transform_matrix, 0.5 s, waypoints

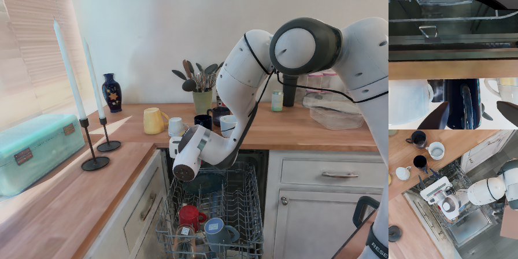R 703 33 46, 70 -71 -4, 71 70 2, 82. Camera -39 569 446, 76 -53 -38, -59 -80 -6
matrix: -0.019 0.709 0.705 0.703 0.045 0.705 -0.708 0.033 -0.999 0.018 -0.045 0.046; gripper: 0.082

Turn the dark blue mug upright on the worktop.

matrix: -0.026 0.721 0.693 0.645 0.057 0.693 -0.719 0.074 -0.998 0.021 -0.059 0.091
